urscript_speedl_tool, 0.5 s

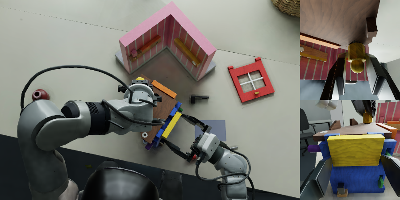R 61 817 137, -84 -2 55, 55 2 84, 71. L -24 763 238, 0 83 56, -100 1 -1, 26. Camera 936, 0 97 25, 100 0 0

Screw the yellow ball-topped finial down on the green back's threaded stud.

speedl(in_tool([0.000, 0.000, 0.000, 0.00, 0.00, 0.00]), a=5) # right
rq_move(160) # right
speedl(in_tool([0.001, 0.006, 0.001, 0.41, -0.01, 0.59]), a=5) # left
rq_move(255) # left
